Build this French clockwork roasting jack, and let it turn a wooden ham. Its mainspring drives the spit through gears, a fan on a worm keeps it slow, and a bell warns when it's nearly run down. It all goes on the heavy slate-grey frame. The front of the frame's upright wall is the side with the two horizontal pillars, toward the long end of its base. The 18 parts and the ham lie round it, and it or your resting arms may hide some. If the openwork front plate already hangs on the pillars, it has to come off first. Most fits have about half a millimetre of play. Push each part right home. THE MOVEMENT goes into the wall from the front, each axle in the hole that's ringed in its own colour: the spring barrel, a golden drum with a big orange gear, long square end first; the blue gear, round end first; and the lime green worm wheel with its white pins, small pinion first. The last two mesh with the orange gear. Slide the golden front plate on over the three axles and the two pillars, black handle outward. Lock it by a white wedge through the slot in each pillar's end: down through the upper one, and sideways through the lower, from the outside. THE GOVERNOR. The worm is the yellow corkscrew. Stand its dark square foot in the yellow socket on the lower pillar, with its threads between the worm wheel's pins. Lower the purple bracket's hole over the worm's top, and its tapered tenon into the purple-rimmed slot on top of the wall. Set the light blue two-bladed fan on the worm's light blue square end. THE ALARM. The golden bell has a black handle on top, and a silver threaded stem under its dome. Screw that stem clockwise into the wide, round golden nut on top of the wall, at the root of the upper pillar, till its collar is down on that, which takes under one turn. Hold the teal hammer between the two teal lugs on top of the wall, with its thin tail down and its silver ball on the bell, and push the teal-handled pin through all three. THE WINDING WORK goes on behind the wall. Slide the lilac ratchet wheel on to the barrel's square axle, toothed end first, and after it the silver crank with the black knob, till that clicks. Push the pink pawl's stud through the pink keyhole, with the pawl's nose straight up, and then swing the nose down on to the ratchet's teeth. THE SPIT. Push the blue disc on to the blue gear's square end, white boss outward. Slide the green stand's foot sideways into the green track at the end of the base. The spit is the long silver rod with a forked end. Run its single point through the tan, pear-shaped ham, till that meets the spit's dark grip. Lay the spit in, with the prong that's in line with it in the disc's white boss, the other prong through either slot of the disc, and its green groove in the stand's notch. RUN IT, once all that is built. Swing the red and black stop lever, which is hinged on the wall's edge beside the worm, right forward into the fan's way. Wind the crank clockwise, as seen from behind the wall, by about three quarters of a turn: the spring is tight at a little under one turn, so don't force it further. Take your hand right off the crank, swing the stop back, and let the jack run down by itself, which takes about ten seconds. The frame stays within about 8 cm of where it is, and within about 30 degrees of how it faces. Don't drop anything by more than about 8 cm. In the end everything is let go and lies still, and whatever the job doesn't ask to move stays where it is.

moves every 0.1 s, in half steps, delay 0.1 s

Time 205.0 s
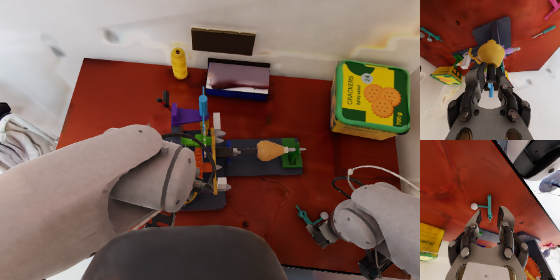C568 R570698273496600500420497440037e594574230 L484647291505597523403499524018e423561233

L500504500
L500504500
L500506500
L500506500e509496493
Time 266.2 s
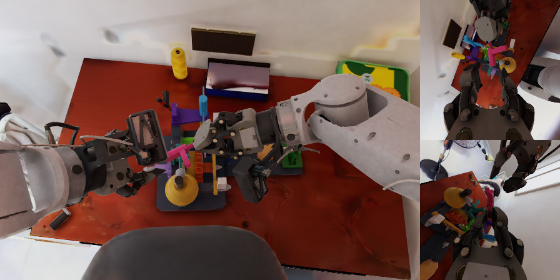C568 R495631304406532490468419549009e592581248 L481627294558571540529528408040e383579218

R509508509462508502493 L501504506522516481500e449570510
R509510509462510502493 L503506506520518482500
R509508507462510502493 L503508510518520482500
R509508507462510504493 L505510511516520484500
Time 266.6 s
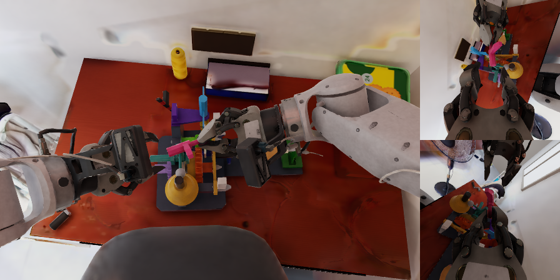C568 R496632305404527488473435571009e591583251 L482627296571556544523541412040e374591219

R509508507462510504493 L506512515515522486500
R509510507462510504493 L506512517515524488500
R509508509462510506493 L507512523515526490500
R509510507464512506493 L509512523515528492500
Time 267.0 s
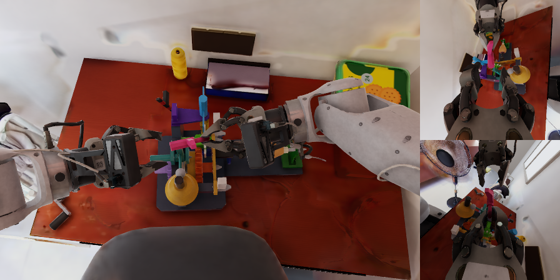C568 R498632307403520489481456588009e592584252 L483629298583543536511551414040e372597223

R507510505478508502493 L506510517510516497500
R504508502482504502493 L505508513508512501500
R504504502480506504493e488494503 L509502511510516501500e509500527
R504508502482506502493e488492501 L507506513508514501500e509500529
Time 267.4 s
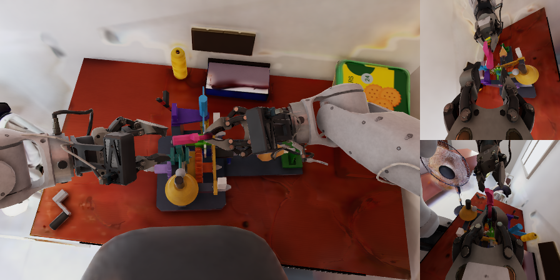C568 R499633308401515491487471595009e592585253 L484630301588538528500558418040e373597229

R502508500484504500493 L507506511508512501500
R502504500486504502493 L509504509508512503500
R502506500486504504493 L509504511508512503500
R502506500484504504493 L509504511509514505500
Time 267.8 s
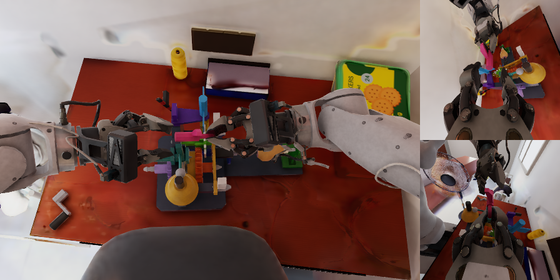C568 R500633308401512494491482598009e590584253 L486631303590538522492563423040e375596234

R502506500490502501493 L505504508504508504500
R500506498 L500502504
R500504498
R500504498
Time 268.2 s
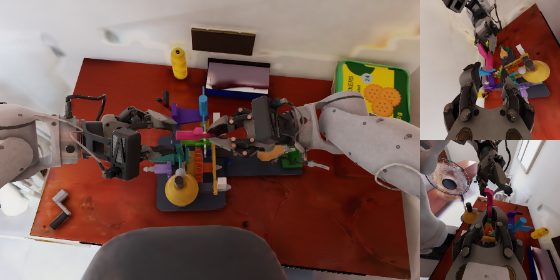C568 R500634308401511494493487599009e591584253 L486631304590539519488565425040e377594236

R500504498
R500504498
R500504498
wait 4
L508500501
L516500502
L518502502500500502500
L512502503
